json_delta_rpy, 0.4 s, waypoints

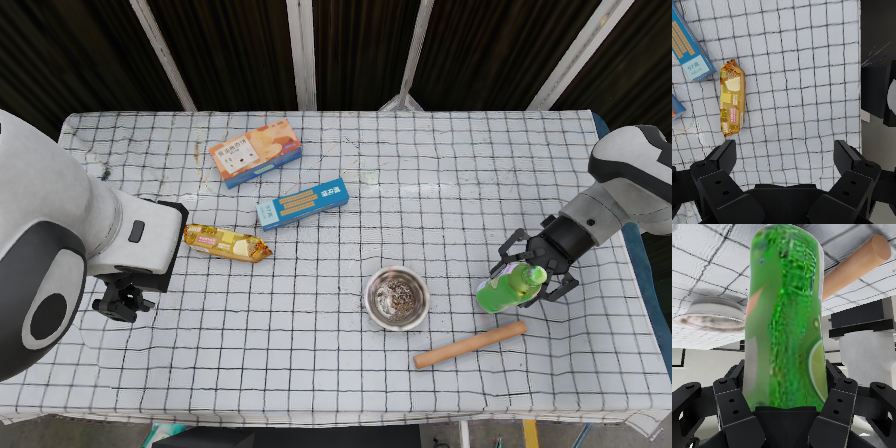R 418 -307 126, -66 62 -43, -68 -73 0, 60. L 330 256 317, 1 1 -100, -100 1 -1, 85. Camera 223 2 852, 36 3 -93, 12 -99 1

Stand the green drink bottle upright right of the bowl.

{"right": {"position": {"x": 1.4, "y": -0.5, "z": -9.3}, "rotation": {"roll": -0.1, "pitch": -0.3, "yaw": 0.2}, "grip": 0.24}}
